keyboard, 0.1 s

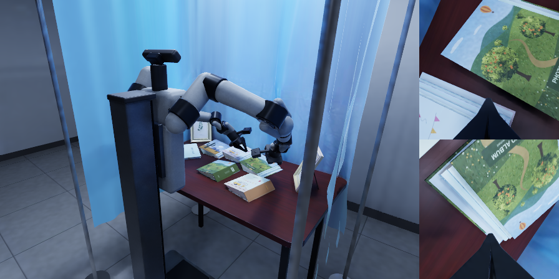R 305 549 1160, -3 83 55, -2 -55 83, 0. L 203 546 1317, 64 75 -14, -39 17 -91, 0. Camera 626, 0 34 94, 100 0 0

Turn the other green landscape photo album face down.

R> d4 w2 i1 q1 L> d5 f1 w3 i2 e2
